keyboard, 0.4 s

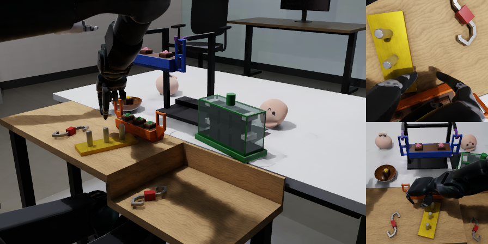R -227 346 1008, -11 99 0, -40 -4 91, 25, tips -4 94 169, -4 138 184, -15 93 120, -33 96 122, -55 97 119. L -308 134 1254, 31 16 94, 95 -1 -31, 42, tips -1 106 160, -1 170 167, 8 104 106, 27 105 107, 46 109 110. Camera 418, 0 34 94, 100 1 0

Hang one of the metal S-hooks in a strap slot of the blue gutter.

R> a36 f9 w26 i1 q6 l3 x3 L> r1 z5
